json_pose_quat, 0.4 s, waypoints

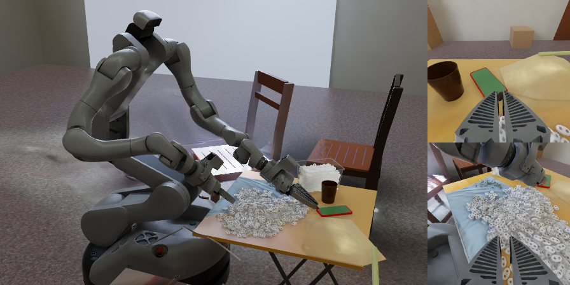R 406 -146 66, 41 58 -71, 82 -58 0, 20. L 706 -21 38, 84 -2 -54, -3 -100 0, 10. Base. Camera 883 -1600 854, -33 88 -34, 94 35 0
{"right": {"position": [0.406, -0.146, 0.066], "rotation": [0.175, -0.820, -0.424, -0.342], "gripper": 0.020}, "left": {"position": [0.706, -0.021, 0.038], "rotation": [0.007, 0.878, -0.011, 0.479], "gripper": 0.010}, "base": [0.000, 0.000, 0.000]}

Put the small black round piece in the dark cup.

{"right": {"gripper": 0.021}, "left": {"position": [0.707, -0.014, 0.107], "rotation": [0.003, 0.878, -0.008, 0.478], "gripper": 0.007}}
